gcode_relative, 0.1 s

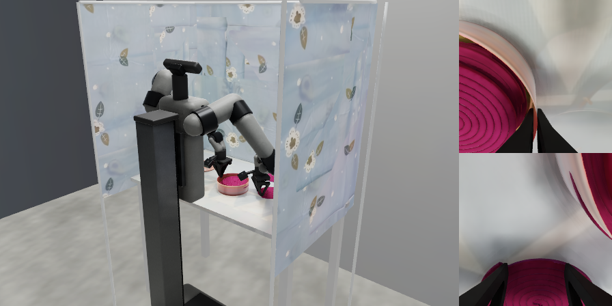R 372 -114 16, 0 0 -100, 60 80 0, 51. L 329 97 57, 1 -1 -100, 1 100 -1, 3. Camera -1073 -1116 852, 72 60 -34, 64 -77 0

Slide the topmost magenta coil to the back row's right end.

T1 G91 G1 X1.6 Y-1.2 Z0.1 A-0.2 B0.0 C-0.9 S51.9
T2 G91 G1 X0.0 Y0.0 Z0.0 A0.0 B0.0 C0.0 S0.0
